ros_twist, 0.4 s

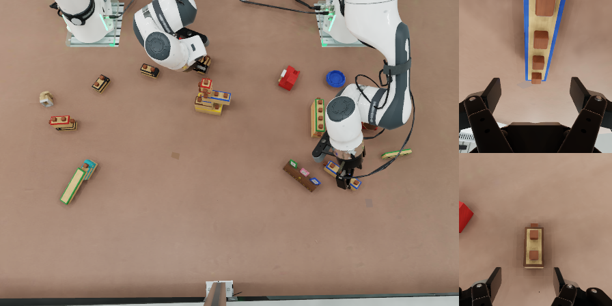R 210 -85 68, -45 20 -87, 43 90 -1, 66. L 644 449 63, 29 40 -87, -81 59 0, 80. Camera 885 16 1050, -32 2 -95, 1 100 2

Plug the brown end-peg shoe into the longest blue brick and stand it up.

right_twist: {linear: {x: 0.001, y: 0.001, z: 0.001}, angular: {x: 0.00, y: 0.00, z: 0.00}}
right_gripper: {position: 0.065}
left_twist: {linear: {x: -0.004, y: 0.000, z: 0.001}, angular: {x: 0.00, y: 0.00, z: 0.00}}
left_gripper: {position: 0.080}
